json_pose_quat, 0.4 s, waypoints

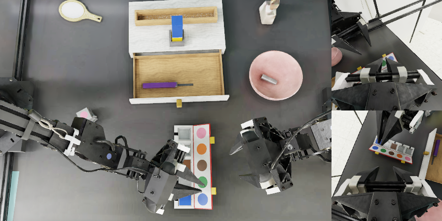R -110 -147 89, -20 58 -79, 94 33 1, 46. L -164 -57 79, -25 -84 -48, -91 37 -19, 9. Camera -164 -9 804, 23 4 -97, 3 -100 -4
{"right": {"position": [-0.110, -0.147, 0.089], "rotation": [0.262, -0.548, -0.771, -0.189], "gripper": 0.046}, "left": {"position": [-0.164, -0.057, 0.079], "rotation": [0.373, 0.439, -0.740, 0.347], "gripper": 0.009}}

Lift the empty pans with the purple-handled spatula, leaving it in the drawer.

{"right": {"position": [-0.110, -0.148, 0.089], "rotation": [0.262, -0.549, -0.771, -0.189], "gripper": 0.047}, "left": {"position": [-0.021, 0.022, 0.081], "rotation": [0.235, 0.578, -0.733, 0.272], "gripper": 0.036}}
